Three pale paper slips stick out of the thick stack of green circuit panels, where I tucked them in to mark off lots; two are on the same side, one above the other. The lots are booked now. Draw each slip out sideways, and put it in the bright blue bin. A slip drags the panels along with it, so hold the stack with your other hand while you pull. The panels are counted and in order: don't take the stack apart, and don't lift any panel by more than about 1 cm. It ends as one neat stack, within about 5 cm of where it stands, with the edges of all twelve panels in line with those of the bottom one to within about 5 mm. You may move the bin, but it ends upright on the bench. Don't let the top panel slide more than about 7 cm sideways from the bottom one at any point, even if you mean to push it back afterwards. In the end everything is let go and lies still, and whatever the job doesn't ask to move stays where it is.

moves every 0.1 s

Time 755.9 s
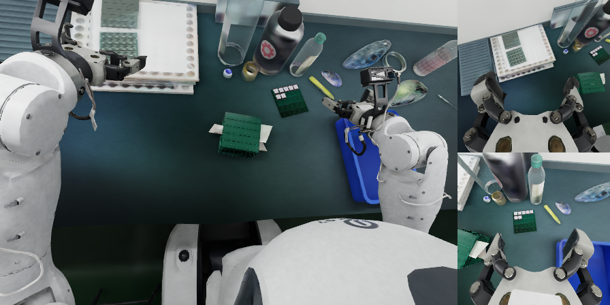C572 R606634334486556581599500517121e630631214 L463602329519558579597500476120e441609214

R498501499499499502460 L503503499499500499460
R497502497498499503460 L506505498498500498460
R495504494495498507460 L513513496494500496460e490491498
R491505491492497511460 L519518495492500494460e487488498
R488506488489496515460 L526527492488500493460
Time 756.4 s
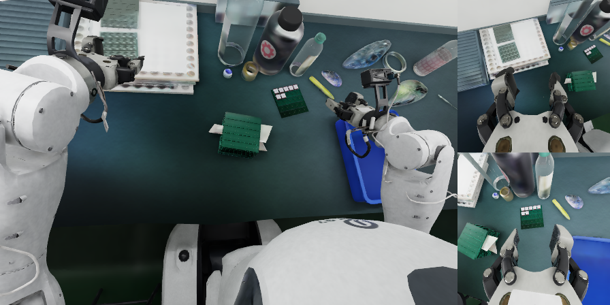C572 R602636331475561575597515521057e629632215 L468607327523563574597491477056e439607214

R485508486487495518474 L533533490486500490460
R484509485486495520490 L540538489484501487460e498497507
R483510483485495521500e511498505 L544542488482500486464e497496509
R482510483484494522500e517496504 L542544488481500487479
R484513482483493521500 L545543488481501486500
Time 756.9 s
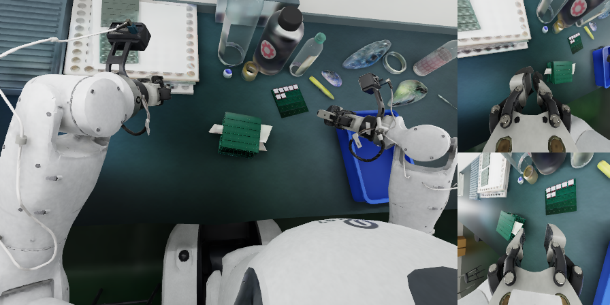C572 R592641321443564552581554522040e631631217 L489627322540575553591462485000e440608218

R483514483483494521500 L546542488481500486500e510508514
R481514484484495522500e508498503 L548542487481500486500e510507514
R478516485484494523500e512497503 L548540488481500486500
R478523484483493521500 L550537488481500485500
R475527487483493520500 L548530490483500487500
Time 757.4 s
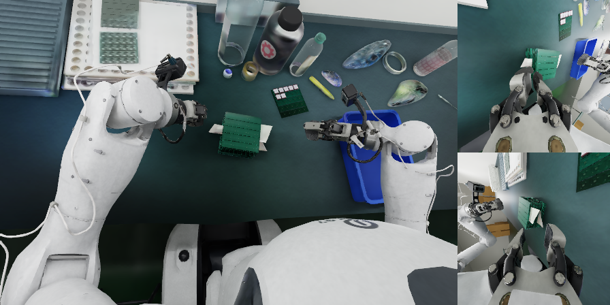C572 R582649313417548527552585508040e632631220 L513646316560575529578437502000e449614225

R472527491485494520500e499500511 L545525491484500488500e516508516
R474528495488495516500e504498513 L537518494487500490500e510503515
R479530497490496511500 L528516496490500494500
R485521500493498507500 L520509498494500496500
R488513501496499505500e507497510 L514505498496500497500
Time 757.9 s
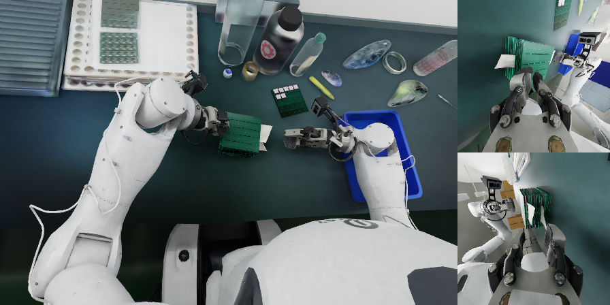C572 R571660311406531514531595495040e630631225 L528654313570570516568428514000e455617231

R494505501e511496506 L505502499
R500505499 L502501500e496497502
Le495496502
hold
hold
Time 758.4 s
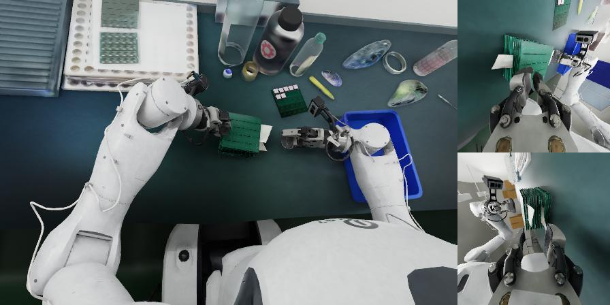C572 R570661311406531513530595494040e632630226 L529654313571569515568428515000e455617231

hold
R493500502 L500511500
R486501503500499501500 L500521499
R481501504 L501520498
R480501504500500502500e505497507 L501514497
R479501504e507497506 L499510498
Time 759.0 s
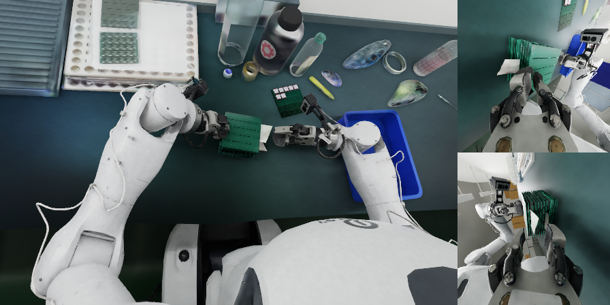C572 R564661313405528514528596495040e631630228 L529660313570569515568428515000e456617231

R480505501 L497512497
R482503502 L496513497
R484501502 L496515496e495498497
R493500501500500500461 L496513496e495498498
R499498500500500500461e509497502 L496513495
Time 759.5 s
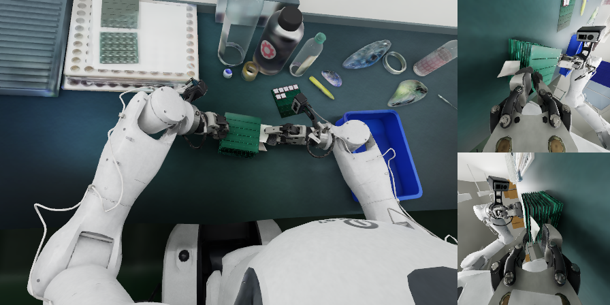C572 R557662313405529513528596495018e630630230 L529661314572567517566426513000e455617230

R501498500500500500474e510497501 L496512495
R501500499500500499493 L496512495
L496512495
L496512495
L496512495
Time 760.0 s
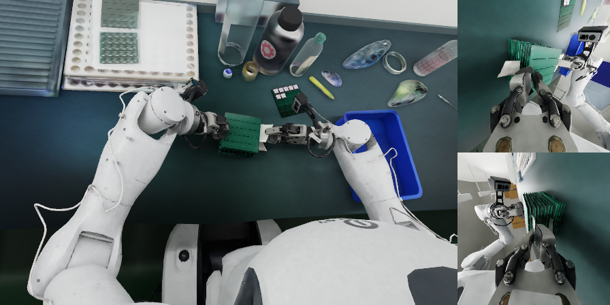C572 R557662314405529513528596495002e633629231 L529661314572567517566426513000e455617230

L496512495
L496512495
L496512495
R504501499 L496512495
R508500499 L496512495
R516499497 L496512495
R522499497 L496512495
R528498498e521493497 L496512495
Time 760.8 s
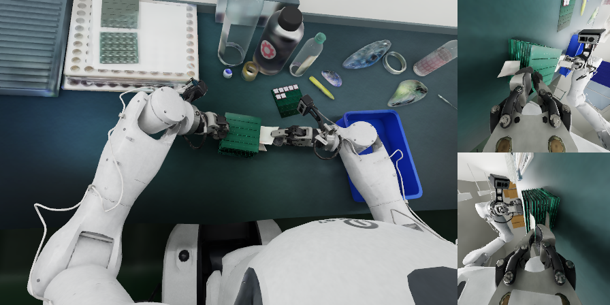C572 R563662312405529513528596494002e636629229 L529661314572567517566426513000e455617230

R531497498e524491498 L496512495
R532497497500501498500 L496512495
R529494496500502498500 L496512495
R526485498500504496500 L496512495
R522479497499505494500 L496511495
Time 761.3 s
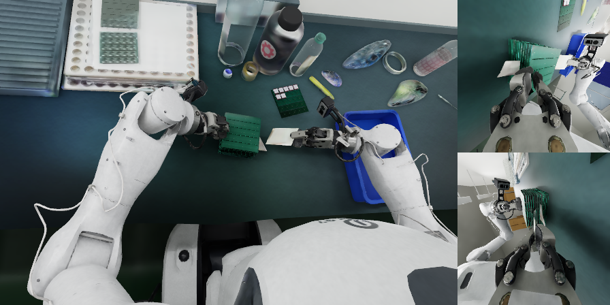C572 R578658311407534516533594492002e647624225 L529661314572567517566426513000e455617230

R516472498499504493500e525486487 L496511495
R512469498499503492500e525484492 L496511495
R505480498500501494500 L496512495
R500492499 L496511495
L496511495
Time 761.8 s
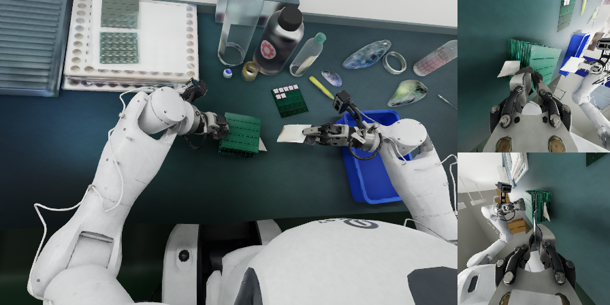C572 R582649310412543519541590489001e654620222 L529661314572567517566426513000e455617230

L496511495
L496511495
L496511495
L496511495
L496511495
R503497500500501500500 L496511495
R507495499500502500500 L496511495
R519490498499505498500 L496511495
R527488497498507497500 L496511495
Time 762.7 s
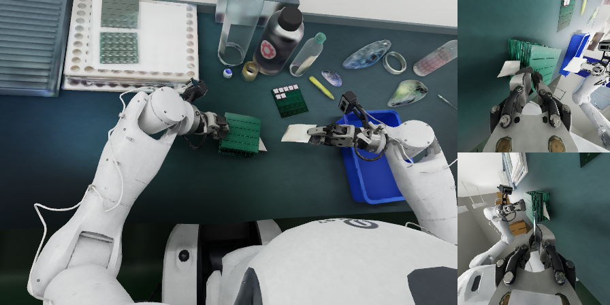C572 R586647310413544523542590486001e657618219 L529661314572567517566426513000e455617230

R540486497498510495500 L496511495
R550487496497512494500 L496511495
R560490497497514493500 L496511495
R565494497496515493500 L496511495
R568498498496516493500 L496511495
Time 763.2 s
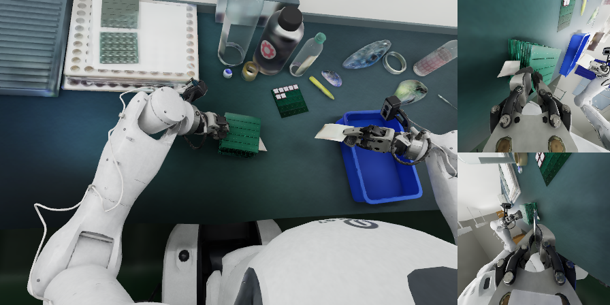C572 R610642309424553537546585473001e664611208 L529661314572567517566426513000e455617230

R569499498496516492500 L496511495
R569499498495516493500 L496511495
R569499499496516493500e501494488 L496511495
R566511499496515493500e499498492 L496511495
R562521500497514494500 L496511495
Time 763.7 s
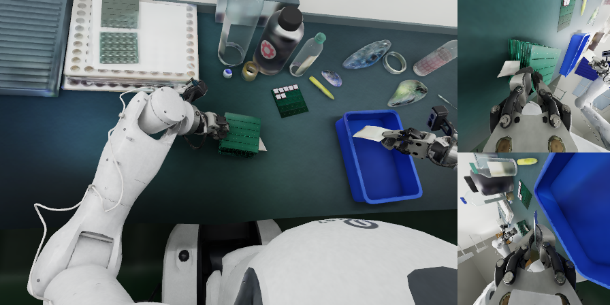C572 R646644310446566552546575453001e666607201 L529661314572567517566426513000e455617230

R544537499497509497500 L496511495
R528546499498505499500 L496511495
R513544499 L496511495
R507537500 L496511495
R503524501 L496511495
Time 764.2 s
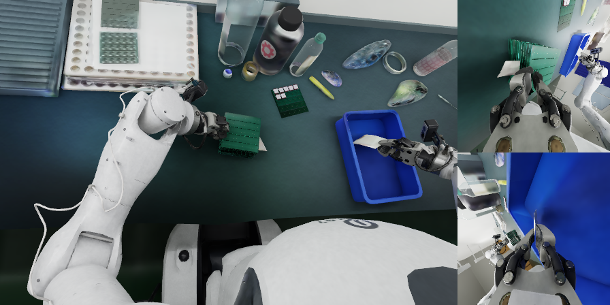C572 R657663310451568554545573448001e665609202 L529661314572567517566426513000e455617230

R502516500e494508504 L496511495
R501506500501500500538e495506502 L496511495
R500501500501500500538 L496511495
R501499500500500500529 L496511495
R501499500500500500510 L496511495
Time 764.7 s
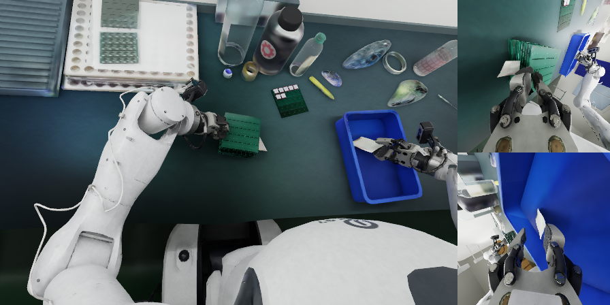C572 R657666310451568554545573449037e663610203 L529661314572567517566426513000e455617230

L496511495
L496511495
L496511495
L496511495
L496511495
L496511495
R502498497 L496511495
R505495494 L496511495
R510487488 L496511495
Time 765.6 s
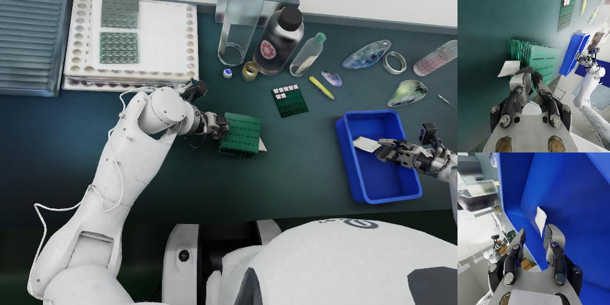C572 R659664308451568554545573448038e664609202 L529661314572567517566426513000e455617230

R514480484500499500500 L496511495
R506465491501495502500 L496511495
R496453499502491503500 L496511495
R469461502504487504500 L496511495
R447477499504485504500 L496511495
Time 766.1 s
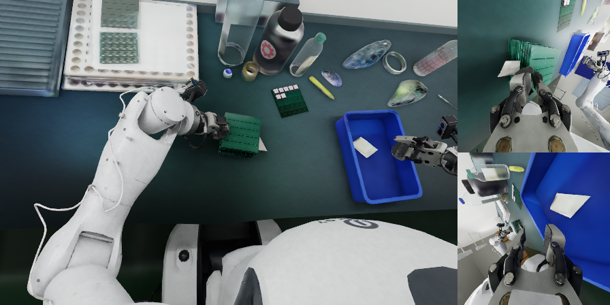C572 R654648305440564549548577457038e667605201 L529661314572567517566426513000e455617230

R432493495503485505500e501499499 L496511495
R430499495502486505500e500500501 L496511495
R430503492501485505500 L496511495
R430501494502486505500 L496511495
R430500495503486506500 L496511495
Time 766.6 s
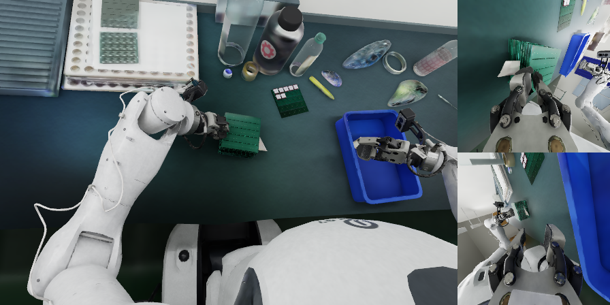C572 R621647302425556534549583472038e666607203 L529661314572567517566426513000e455617230

R429500494503486506500 L496511495
R431505496503487505500 L496511495
R431509497503487505500 L496511495
R434520500503488505500 L496511495
R438529502502490504500 L496511495
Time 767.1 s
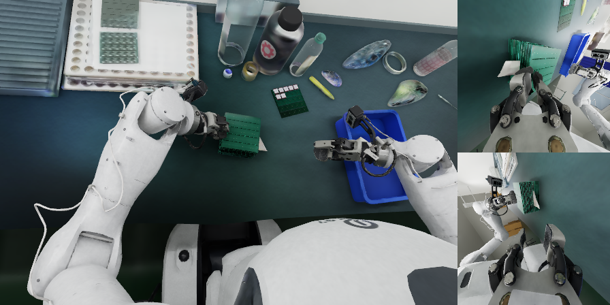C572 R589653300415549519547587487038e659616212 L529661314572567517566426513000e455617230

R447536504501493503500 L496511495
R454537505501494503500 L496511495
R465532505500496502500 L496511495
R472526504500497502500 L496511495
R481517503 L496511495
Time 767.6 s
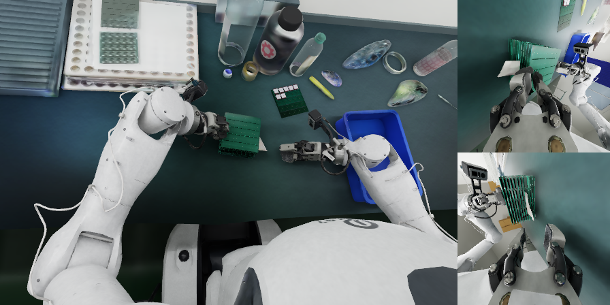C572 R571669301412546513545589492038e648624220 L529661314572567517566426513000e455617230

R487511502500498501500 L496511495
R494504501 L496511495
R497501501 L496511495
R498500500 L496511495
R498500500 L496511495
R498500499 L496511495
R498500499 L496511495
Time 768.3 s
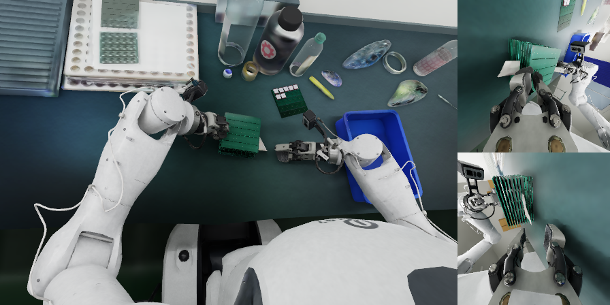C572 R569671302412545512545589492038e646625222 L529661314572567517566426513000e455617230

R498500499 L496511495
L496511495
L496511495
L496511495
L496511495
R491501501 L496511495
R482503501 L496511495
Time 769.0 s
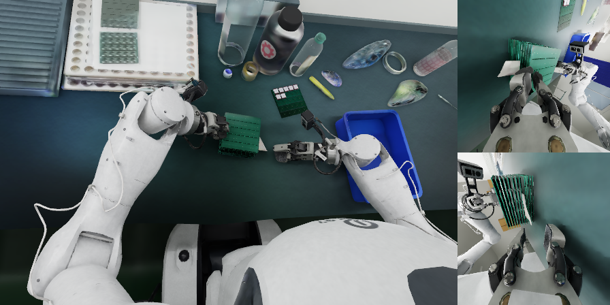C572 R566672302412545512545589493038e645625222 L529661314572567517566426513000e455617230

R477503502 L496511495
R478503503 L496511495
R482502504 L496511495
R486502503 L496511495
R496500502500500501462 L496511495
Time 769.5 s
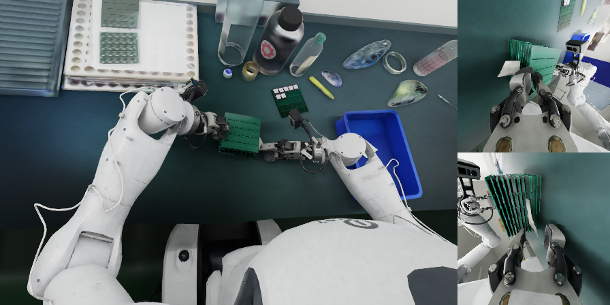C572 R557673303411545512544589493032e640628224 L529661314572567517566426513000e455617230

R502497500500500501462 L496511495
R504498501500501500475 L496511495
R503499501500501500494 L496511495
R503501500 L496511495
R503501500 L496511495
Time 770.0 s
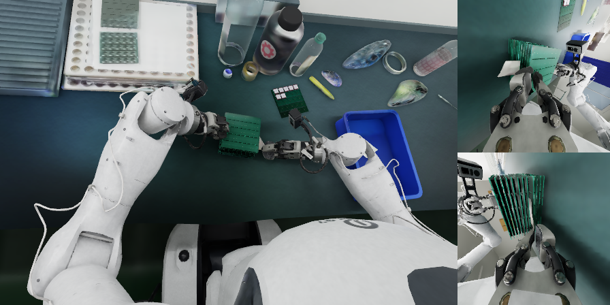C572 R557672303411544512543590493001e641627224 L529661314572567517566426513000e455617230

R503501500 L496511495
R503502500 L496511495
R503502500 L496511495
R503501500 L496511495
R503501500 L496511495
R502501500 L496511495
R502502500 L496511495
R502502500 L496511495
R506500499 L496511495
R510499499 L496511495
R517499498 L496511495
R521499497 L496511495
R527500495 L496511495
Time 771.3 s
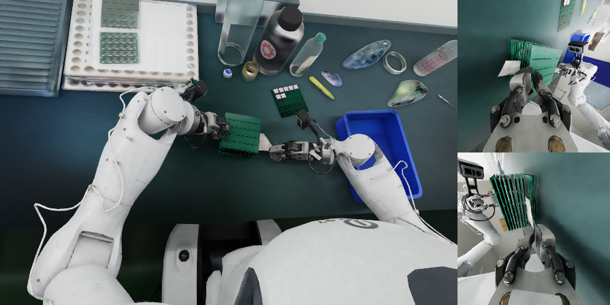C572 R565671302411544512544590493001e644626222 L529661314572567516566426513000e455617230

R529498496 L496511495
R530495496500501499500 L496511495
R530493496500503498500 L496511495
R517495497 L496511495
R513491497499503496500 L496511495
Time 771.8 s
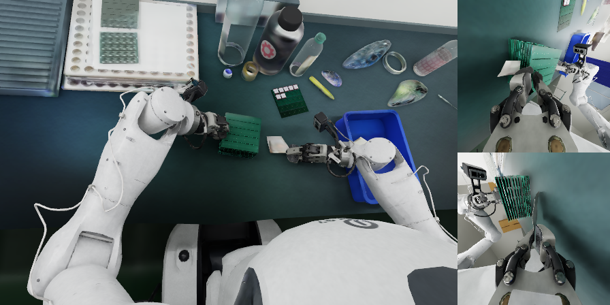C572 R577669300413547514546588491001e651622218 L529661314572567516566426513000e455617230

R515483498499504494500 L496511495
R516474499499504492500 L496511495
R512470498498503491500 L496511495
R504479499500501495500 L496511495
R500491500 L496511495
